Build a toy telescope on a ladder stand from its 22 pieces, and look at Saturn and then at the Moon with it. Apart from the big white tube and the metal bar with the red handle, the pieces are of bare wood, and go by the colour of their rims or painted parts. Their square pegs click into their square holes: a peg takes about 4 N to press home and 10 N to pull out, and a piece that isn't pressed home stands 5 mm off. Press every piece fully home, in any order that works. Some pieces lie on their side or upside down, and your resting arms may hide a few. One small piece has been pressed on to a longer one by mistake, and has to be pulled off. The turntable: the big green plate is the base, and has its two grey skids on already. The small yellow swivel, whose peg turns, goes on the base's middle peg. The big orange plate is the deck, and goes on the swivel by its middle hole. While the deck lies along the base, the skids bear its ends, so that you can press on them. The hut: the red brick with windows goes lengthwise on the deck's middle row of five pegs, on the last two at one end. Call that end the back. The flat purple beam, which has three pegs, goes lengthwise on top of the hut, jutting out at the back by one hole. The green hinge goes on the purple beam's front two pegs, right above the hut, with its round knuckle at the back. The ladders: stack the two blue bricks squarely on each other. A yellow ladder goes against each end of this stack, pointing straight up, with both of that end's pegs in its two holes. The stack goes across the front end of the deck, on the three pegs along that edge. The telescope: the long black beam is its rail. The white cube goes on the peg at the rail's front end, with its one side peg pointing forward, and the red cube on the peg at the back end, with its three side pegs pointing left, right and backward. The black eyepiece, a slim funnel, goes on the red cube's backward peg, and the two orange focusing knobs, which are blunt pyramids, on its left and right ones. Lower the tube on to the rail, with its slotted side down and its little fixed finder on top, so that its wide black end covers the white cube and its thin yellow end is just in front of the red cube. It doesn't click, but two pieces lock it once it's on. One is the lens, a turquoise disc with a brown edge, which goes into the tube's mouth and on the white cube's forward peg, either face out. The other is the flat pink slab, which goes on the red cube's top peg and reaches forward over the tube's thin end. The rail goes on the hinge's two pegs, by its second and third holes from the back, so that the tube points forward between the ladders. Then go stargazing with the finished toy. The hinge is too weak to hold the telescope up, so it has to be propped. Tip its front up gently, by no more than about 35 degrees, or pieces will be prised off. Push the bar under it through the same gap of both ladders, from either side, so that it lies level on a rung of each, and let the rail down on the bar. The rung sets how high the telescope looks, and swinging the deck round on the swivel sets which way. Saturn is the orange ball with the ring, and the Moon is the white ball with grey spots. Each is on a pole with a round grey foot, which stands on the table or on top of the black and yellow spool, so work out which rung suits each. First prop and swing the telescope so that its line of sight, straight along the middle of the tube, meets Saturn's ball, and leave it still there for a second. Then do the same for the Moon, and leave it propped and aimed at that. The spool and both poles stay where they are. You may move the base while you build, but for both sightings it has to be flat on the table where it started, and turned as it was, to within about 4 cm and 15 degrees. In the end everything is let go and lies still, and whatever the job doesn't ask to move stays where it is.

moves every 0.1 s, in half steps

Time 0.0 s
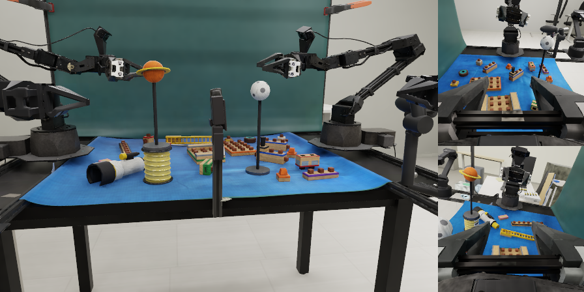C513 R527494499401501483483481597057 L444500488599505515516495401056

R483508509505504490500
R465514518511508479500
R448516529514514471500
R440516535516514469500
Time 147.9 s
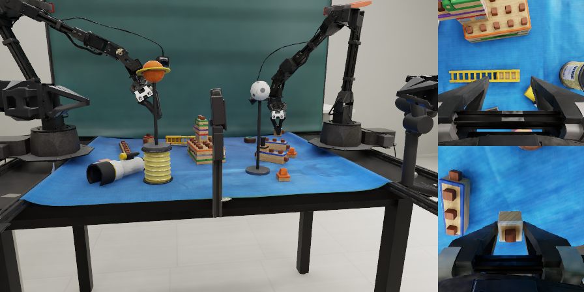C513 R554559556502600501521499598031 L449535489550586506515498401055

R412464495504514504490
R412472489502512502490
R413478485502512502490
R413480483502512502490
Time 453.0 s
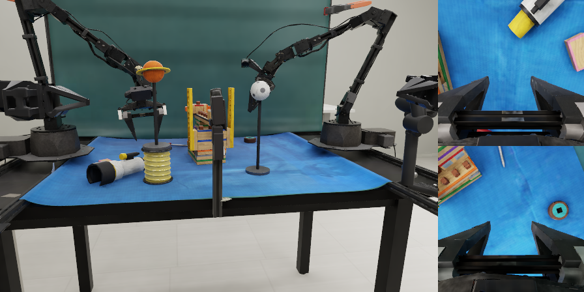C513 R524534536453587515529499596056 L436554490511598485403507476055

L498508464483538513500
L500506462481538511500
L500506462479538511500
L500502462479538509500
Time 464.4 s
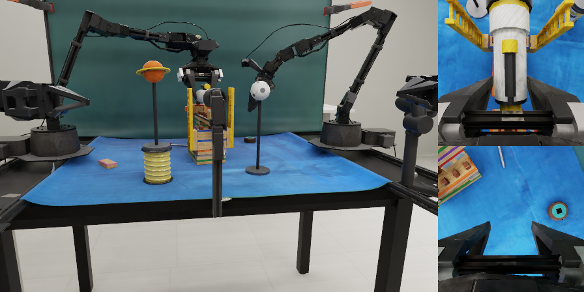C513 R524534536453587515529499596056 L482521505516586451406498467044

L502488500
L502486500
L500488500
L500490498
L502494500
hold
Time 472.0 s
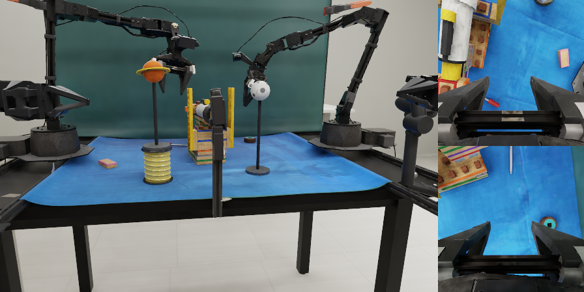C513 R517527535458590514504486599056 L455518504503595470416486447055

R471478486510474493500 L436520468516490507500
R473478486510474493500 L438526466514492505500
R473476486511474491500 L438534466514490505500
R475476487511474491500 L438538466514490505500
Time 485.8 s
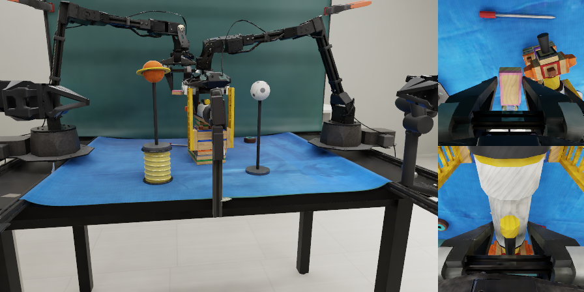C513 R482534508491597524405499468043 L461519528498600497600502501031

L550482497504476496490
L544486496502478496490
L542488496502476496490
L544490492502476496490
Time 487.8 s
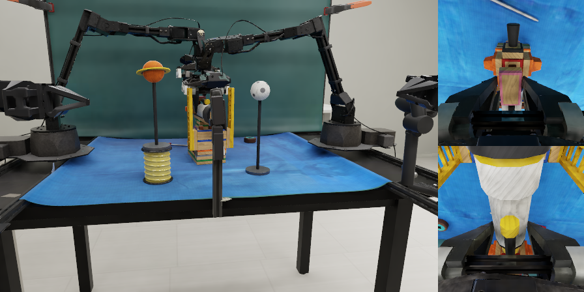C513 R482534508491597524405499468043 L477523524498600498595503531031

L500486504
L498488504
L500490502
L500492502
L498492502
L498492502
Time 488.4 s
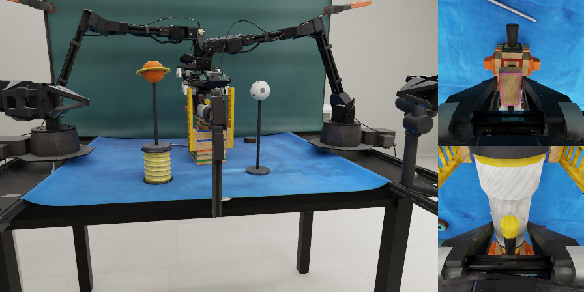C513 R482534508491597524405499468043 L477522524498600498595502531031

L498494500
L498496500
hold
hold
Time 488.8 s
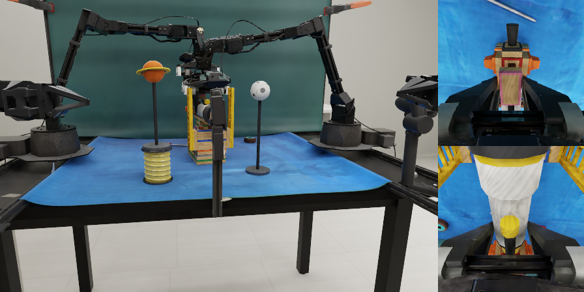C513 R482534508491597524405499468043 L477521524499600499595502532031

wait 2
L500506504500502498490
L502512506502502498490
L500514508
L498514506
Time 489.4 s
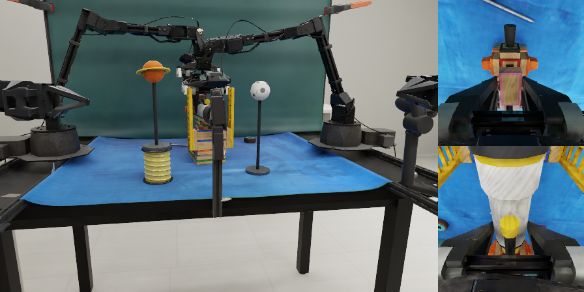C513 R482534508491597524405499468043 L478522525500600500595500531031

L496514506
L496516504
L496514504
L496514504
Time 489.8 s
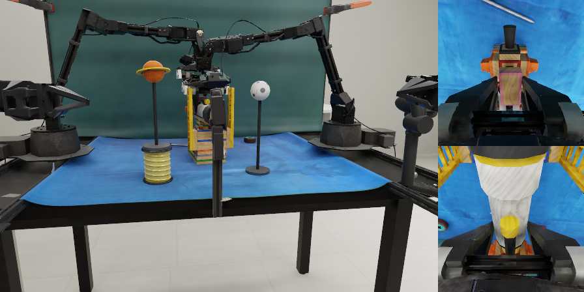C513 R482534508491597524405499468043 L478524525500600500595500531031

L496512504
L496512504
L496508504
L496508504
L496508504
L496506504
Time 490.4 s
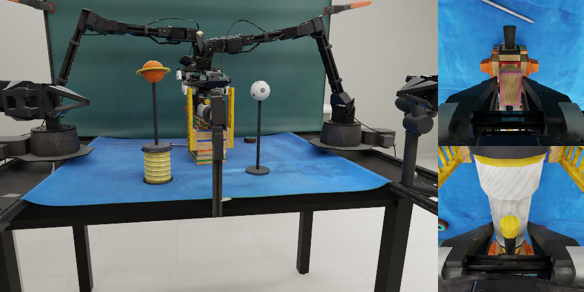C513 R482534508491597524405499468043 L478524525501600500595499531031

L496506504
L496508504
L498506504
L498506504
L498506502
L498506502
L498506502
L498506500
L500504500
L498504500
L500504500
L500504500
L500504500
L500504502
L500504500
L498496502
L496488504
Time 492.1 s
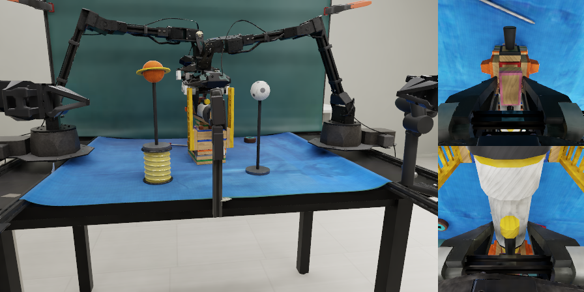C513 R482534508491597524405499468043 L477524525500600500595500531031

L498488502
L502488500
L504486498
L504488498
L504488500
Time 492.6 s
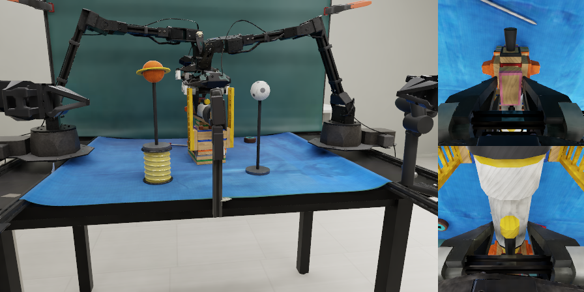C513 R482534508491597524405499468043 L476524525499600500595501531031

L504488500
L506490500
L506492496
L506492496
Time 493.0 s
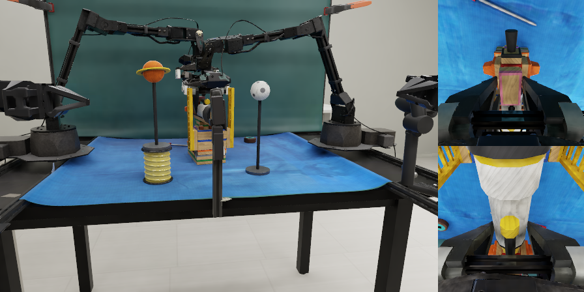C513 R482534508491597524405499468043 L476523526499600500595501532031

L504496496
L504496496
L504496494
L502498496
L502498496
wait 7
L498504500
L496506500502498500490
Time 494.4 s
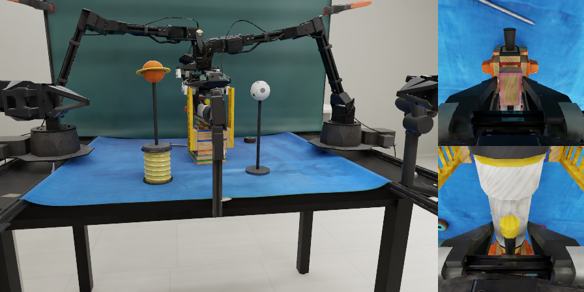C513 R482534508491597524405499468043 L477523526500600500595500531031

L496510500
L494512498
L494510500
L494508500
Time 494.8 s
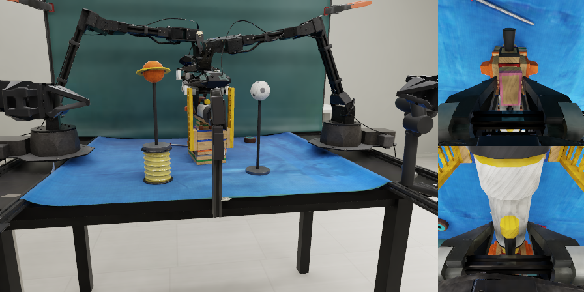C513 R482534508491597524405499468043 L477524526500600501595499531031

L492508500
L492508500
L492506500
L494508500
L494508500
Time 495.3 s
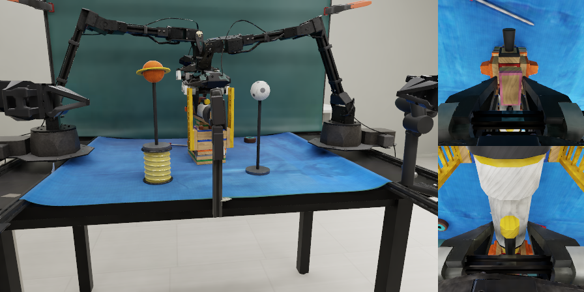C513 R482534508491597524405499468043 L477524526500600501595499531031

L494506500
L496506500
hold
hold
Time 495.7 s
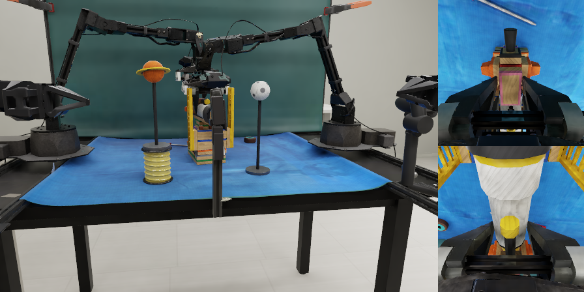C513 R482534508491597524405499468043 L477525525500600501595500531031

hold
L500496502
L500496502
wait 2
L500502500
L498508500
L500514500
L500516500
L498518500
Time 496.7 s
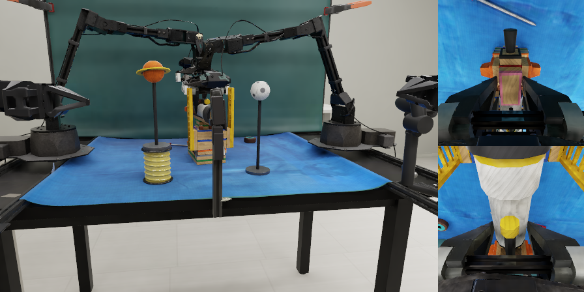C513 R482534508491597524405499468043 L477527525500600501595500531031

L498518500
L500514500
L500514500
L498514500
L498514500
L498514500
L500514500
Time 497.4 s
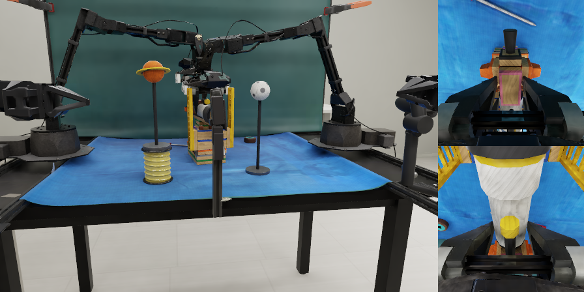C513 R482534508491597524405499468043 L477527525500600501595499532031

L498508500
L498500500
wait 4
R500500500500510500490 L508500502498510502490
R504500500500518500490 L516500505498518502490
R502500500500516500490 L514500503500516500490
R502500500500516500490 L514500503500514500490
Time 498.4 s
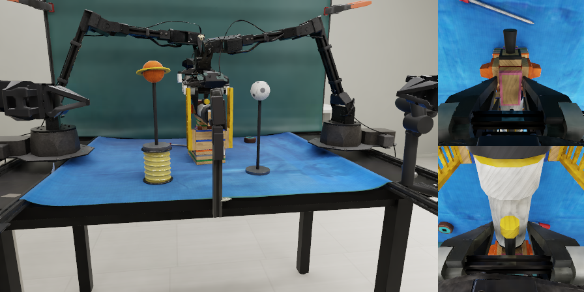C513 R482534508492597524403499475043 L478527526499600500597501524031

R502500500500518500490 L516500505500518500490
R502498500500518500490 L516502505500516500490
R502500500500518500490 L516500503500518500490
R504500500500520500490 L518502501500520500490
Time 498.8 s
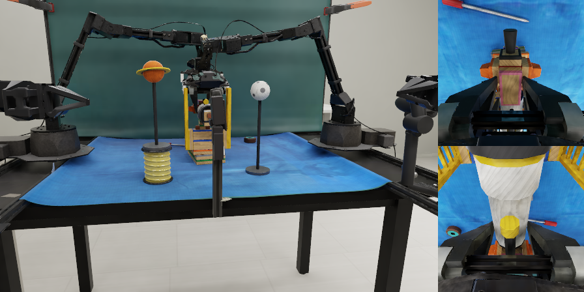C513 R482534508495597525401498486043 L481527526499600500599501514031

R504500502500518498490 L516500503500518500490
R502500500500510498490 L512500501500510498490
L506500502
hold
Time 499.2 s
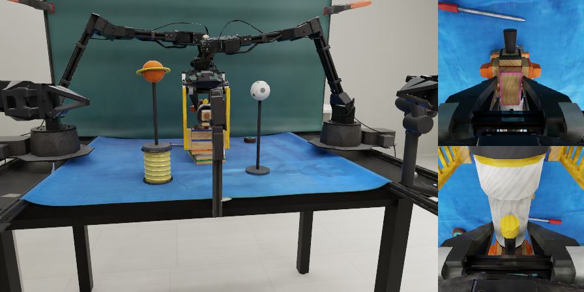C513 R483534508497597525400499491043 L482527526499600500600501509031

L504500502
L504500500
L504502500
hold
hold
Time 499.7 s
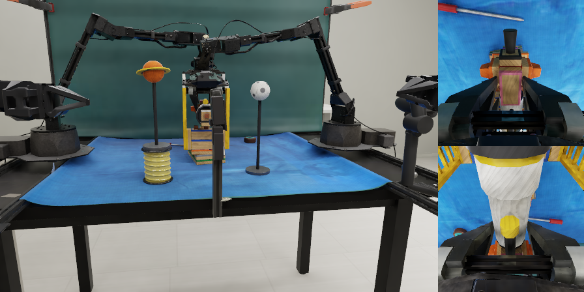C513 R483534508497597525400499492043 L482527526500600500600500508031

hold
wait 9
R500500500500500500514
R500500500500500500513
R500500500500500500509
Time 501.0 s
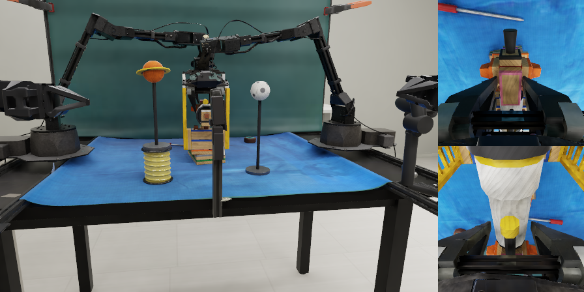C513 R483534508497597525400499492055 L482527526500600500600500508031

hold
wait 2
R498478496
R499458490
R511430485498502502500
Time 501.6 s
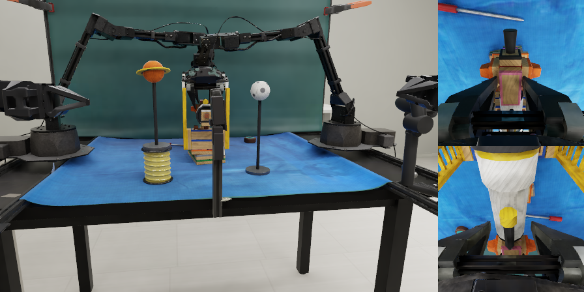C513 R483530508498597525400500493055 L482527527500600500600500508031

R521414477496504506500
R542398474489506509500
R558384473485510515500
R573384476481512517500
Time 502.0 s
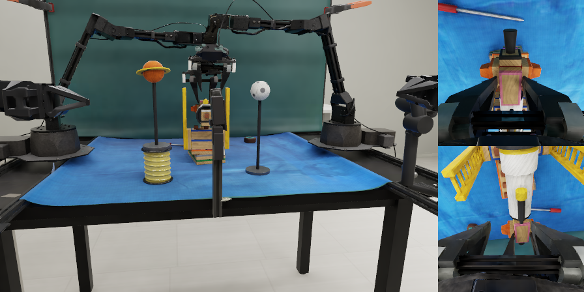C513 R490513505494598519400494499055 L482527527500600500600500508031

R583394479481514515500
R578416462475508517500
R567434448469502520500
R548454429465496524500
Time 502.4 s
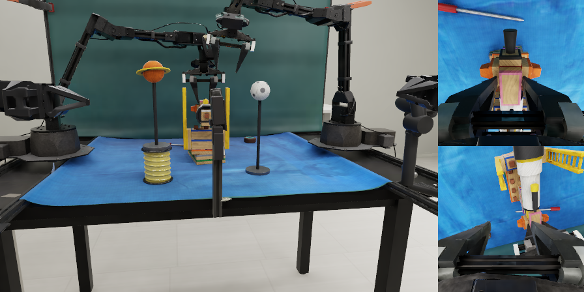C513 R501498499483598504402483507055 L482527527500600500600500508031

R532468422465494524500
R521478417463492524500
R515480417463492524500
R513478417461494524500
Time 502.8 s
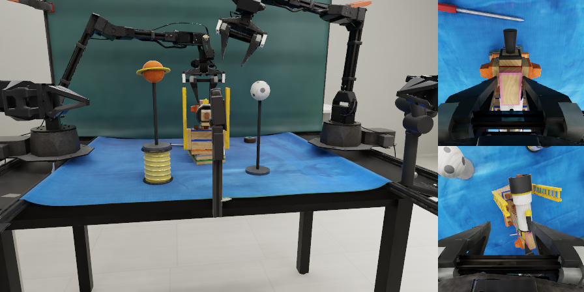C513 R505492486468593482405469509055 L482527527500600500600500508031

R513480417461494522500
R511478418461496522500
R510478420461498520500
R510474424459500520500
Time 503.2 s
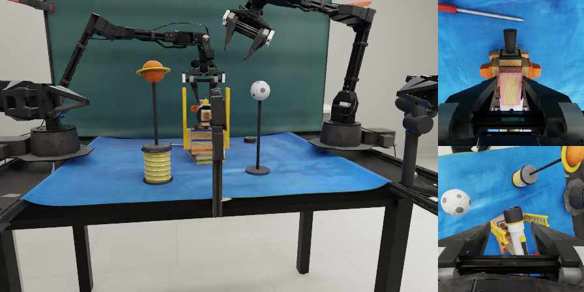C513 R506487473455581461411458516055 L482527527500600500600500508031

R508472428459502520500
R508470434459504518500
R507470438459504516500
R507468446459506516500
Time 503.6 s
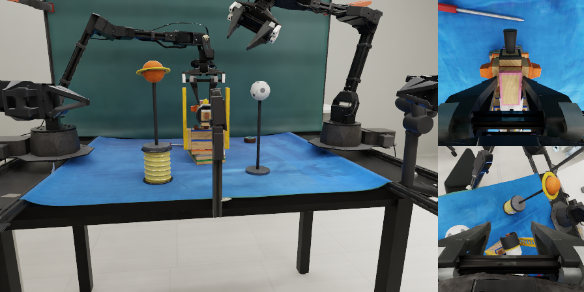C513 R507480463445563445417452529055 L482527527500600500600500508031

R507466452457510516500
R506468460457512514500
R504470466459514512500
R503474478459516510500
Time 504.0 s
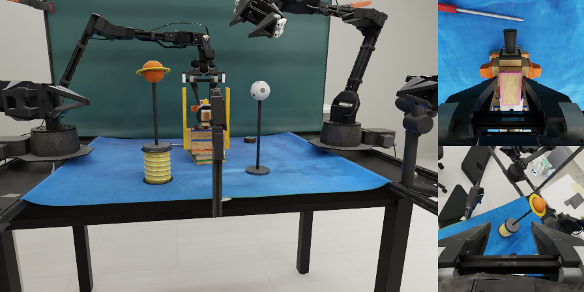C513 R508472457435542437425453546055 L482527527500600500600500508031

R501476486460518508500
R500480496462520508500
R500482502462522506500
R499490510464524502500
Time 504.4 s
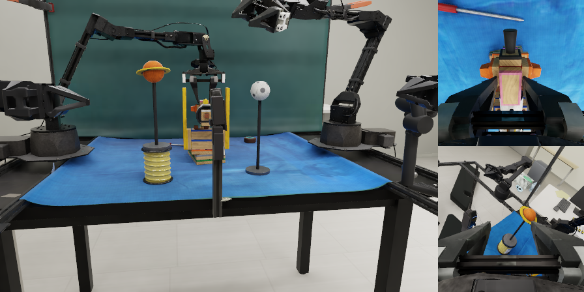C513 R508466457425522438435462566055 L482527527500600500600500508031

R497498514468524500500
R497506512476518499500
R497512512482514497500
R497516512486512497500
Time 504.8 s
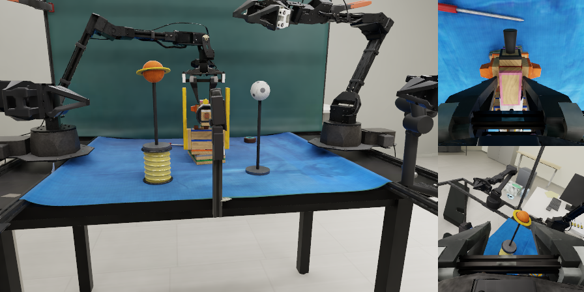C513 R508464460418512444443472577055 L482527527500600500600500508031

R497516512488514497500
R497516512488514495500
R497518510490512495500
R498518504496506498500
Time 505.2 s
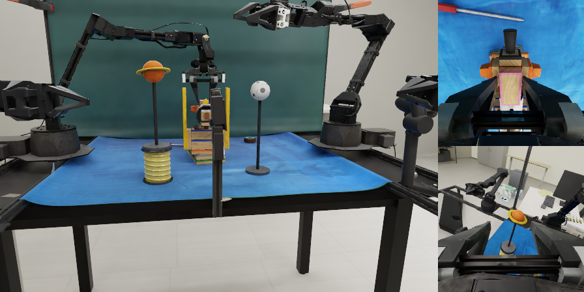C513 R508464463414508450449478583055 L482527527500600500600500508031

R496516500
R496520496
R496520496
R496518496
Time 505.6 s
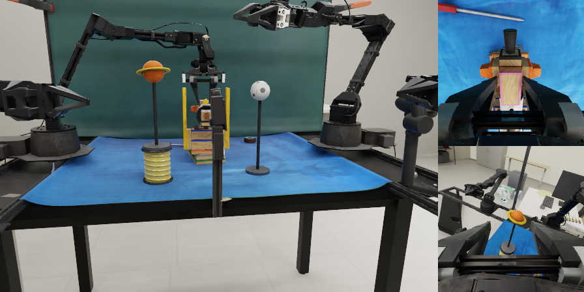C513 R508465463414508450450478584055 L482527527500600500600500508031

R496520496
R496514496
R498512496
R498508498
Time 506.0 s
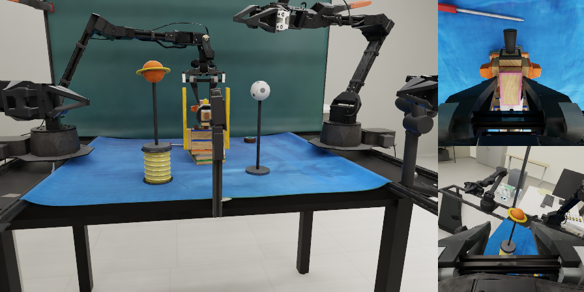C513 R508466463414509450450478584055 L482527527500600500600500508031

R498504498
hold
hold
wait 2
R499506520490512497500
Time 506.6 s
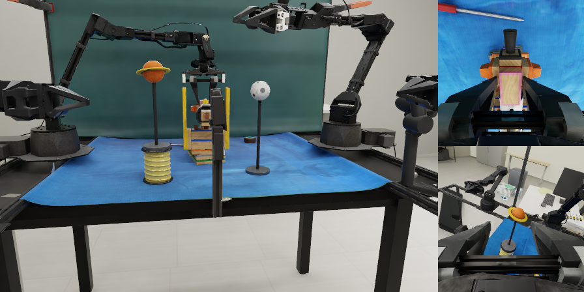C513 R508467463413509451450479584055 L482527527500600500600500508031

R498512538480526497500
R501518554474534495500
R503522558474536493500
R504532566475536489500
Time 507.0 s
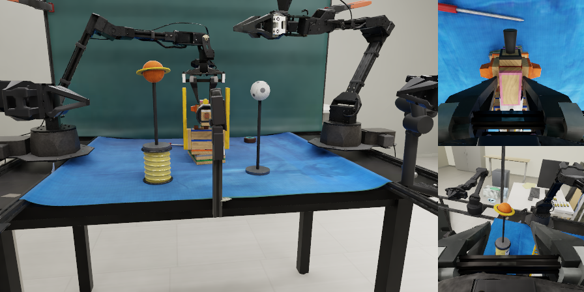C513 R507471472406507468467493594055 L482527527500600500600500508031

R506538568475536489500
R508546569481536489500
R508548567483536489500
R508536544488524491500
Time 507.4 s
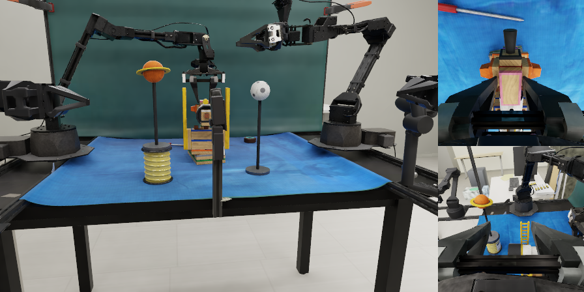C513 R508479484401511488489507599055 L482527527500600500600500508031

R510538545490524491500
R513544551491528489500
R514538545492524492500
R515542547495524490500
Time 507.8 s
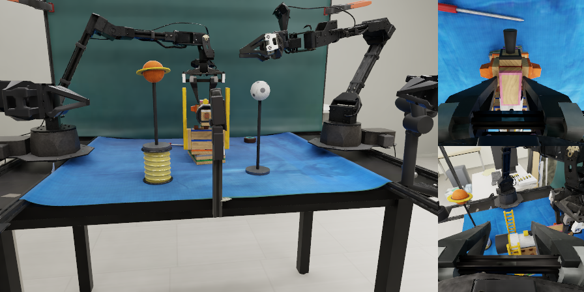C513 R510486492401517503505512599055 L482527527500600500600500508031

R517550553495526490500
R517544547495524490500
R519546547497524490500
R523552549497526488500
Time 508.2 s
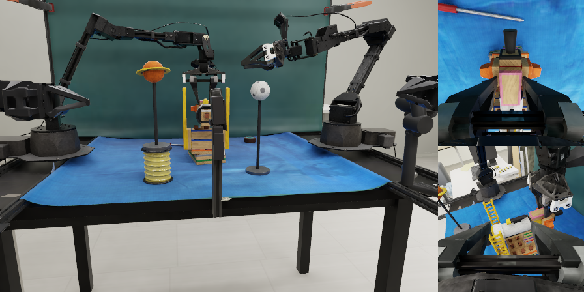C513 R514495501405524518522515596055 L482527527500600500600500508031

R522546545499524490500
R523546547499526490500
R527552550501528488500
R525548545501526490500
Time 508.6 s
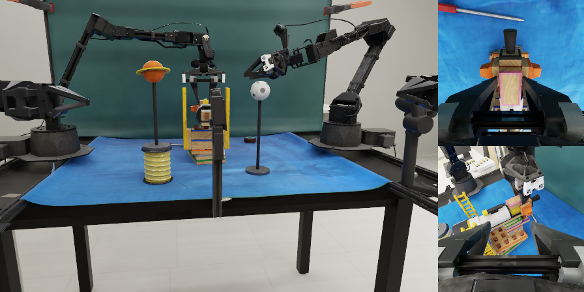C513 R518503509411531533539515591055 L482527527500600500600500508031

R527548548503526490500
R531550552503528488500
R529544546505524490500
R531542550507526490500
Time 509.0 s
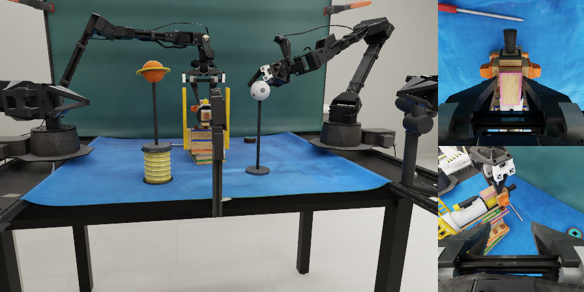C513 R524511517420536547554512583055 L482527527500600500600500508031

R537546556509530490500
R531538548506526492500
R533536552508528492500
R539538560512534493500
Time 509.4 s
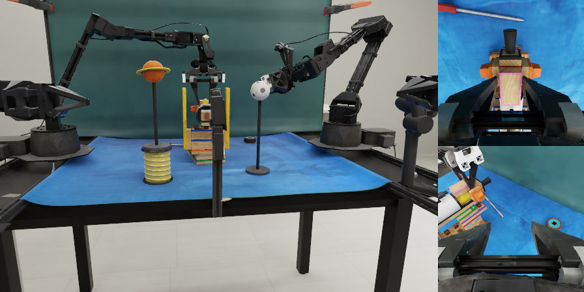C513 R530518525431538561568506573055 L482527527500600500600500508031

R531530552510528495500
R531530554514528497500
R537532560518532497500
R527522548516524497500
